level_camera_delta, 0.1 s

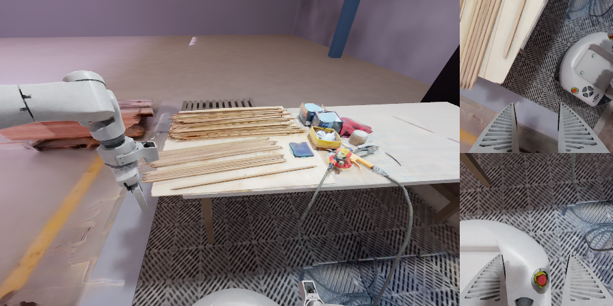R 254 922 167, 0 97 25, 100 0 0, 119. L -302 520 396, 0 100 0, 54 0 -84, 83. Base. Camera 646, 0 63 78, 100 0 0

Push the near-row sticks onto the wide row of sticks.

R500500500 L500500500500500500502 B510499492
